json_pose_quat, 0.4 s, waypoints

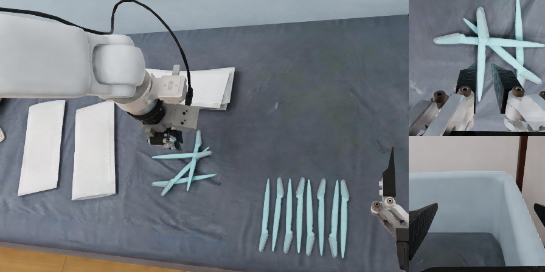R 373 -273 373, 100 3 3, 3 -100 -3, 97. L 512 176 65, 1 1 -100, -100 -4 -1, 17. Camera 149 -199 858, 41 34 -84, 16 -94 -30
{"right": {"position": [0.373, -0.273, 0.373], "rotation": [0.021, -0.697, 0.003, -0.717], "gripper": 0.097}, "left": {"position": [0.512, 0.176, 0.065], "rotation": [0.005, -0.720, 0.694, -0.001], "gripper": 0.017}}

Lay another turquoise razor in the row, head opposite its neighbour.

{"left": {"position": [0.510, 0.177, 0.062], "rotation": [0.003, -0.721, 0.693, 0.000]}}
